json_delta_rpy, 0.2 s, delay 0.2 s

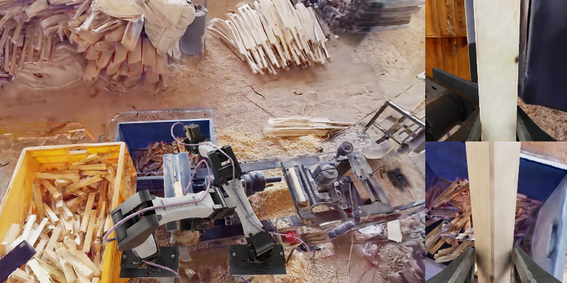R 606 68 511, 66 27 -70, 39 -92 0, 31. L 96 75 708, 6 48 -87, 12 -87 -47, 21. Camera -165 -2 1616, 57 -4 -82, -3 -100 3

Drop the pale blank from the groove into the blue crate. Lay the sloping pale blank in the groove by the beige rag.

{"right": {"grip": 0.27}, "left": {"position": {"x": 0.8, "y": 1.7, "z": -1.1}, "rotation": {"roll": 0.3, "pitch": -0.3, "yaw": -0.2}, "grip": 0.18}}
